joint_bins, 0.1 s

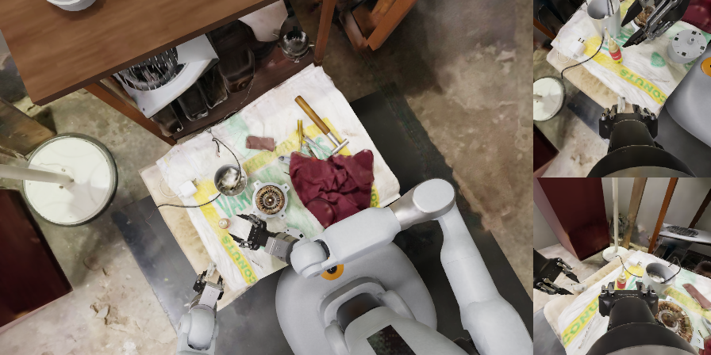R joints 2 74 -64 100 95 -21 49, 513 200 95, 58 51 -63, 65 -76 -1, 61. L joints -75 -31 146 -111 -73 27 14, 407 352 37, 23 -12 -97, -80 -59 -12, 45. Camera 541 62 1244, 4 -2 -100, -51 -86 0

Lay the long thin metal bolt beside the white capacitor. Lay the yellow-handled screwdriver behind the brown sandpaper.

128 124 136 134 139 131 147 153 118 128 133 122 106 132 112 113
